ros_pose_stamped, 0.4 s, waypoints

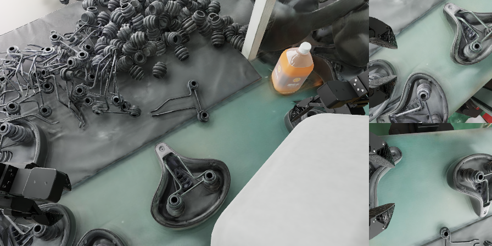R 231 -321 176, 12 39 -91, 97 -23 3, 65. L 370 262 229, -17 -19 -97, -77 64 0, 50. Camera 145 87 873, 35 -22 -91, -52 -85 0
right_pose: {position: {x: 0.2313, y: -0.3214, z: 0.1764}, orientation: {x: -0.764, y: -0.611, z: -0.173, w: 0.117}}
right_gripper: {position: 0.0652}
left_pose: {position: {x: 0.3697, y: 0.2618, z: 0.2291}, orientation: {x: 0.421, y: -0.898, z: 0.053, w: 0.117}}
left_gripper: {position: 0.0496}

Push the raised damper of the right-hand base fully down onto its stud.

right_pose: {position: {x: 0.1529, y: -0.4981, z: 0.1470}, orientation: {x: -0.558, y: -0.812, z: -0.104, w: 0.135}}
right_gripper: {position: 0.0662}
left_pose: {position: {x: 0.3698, y: 0.2618, z: 0.2294}, orientation: {x: 0.422, y: -0.898, z: 0.053, w: 0.117}}
